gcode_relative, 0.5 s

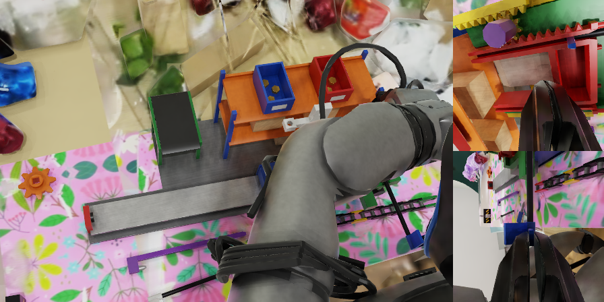R 116 -170 95, 48 76 -43, -2 -48 -88, 4. L 256 -121 98, 20 -4 -98, -94 27 -21, 0. Camera 20 194 715, 40 -21 -89, -28 -95 10

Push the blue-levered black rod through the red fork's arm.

T1 G91 G1 X5.9 Y-0.3 Z0.3 A0.0 B0.0 C0.0 S0.0
T2 G91 G1 X-1.6 Y-0.2 Z0.3
